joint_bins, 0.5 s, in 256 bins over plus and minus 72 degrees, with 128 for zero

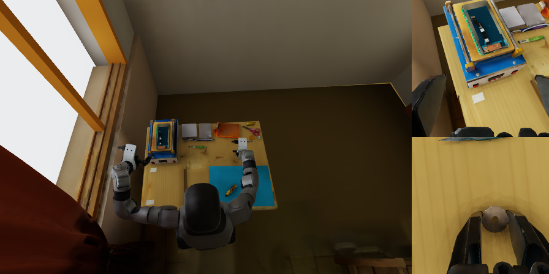R joints -55 -32 14 48 50 59 -13, 389 -234 12, 47 -5 -88, -11 -99 0, 22. L joints -30 78 28 -9 -44 85 -46, 297 279 250, 71 -30 -63, -36 -93 4, 81. Camera -141 3 1169, 49 -3 -87, -6 -100 0

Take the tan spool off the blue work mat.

127 128 128 129 128 128 128 32 128 128 128 128 128 128 128 255
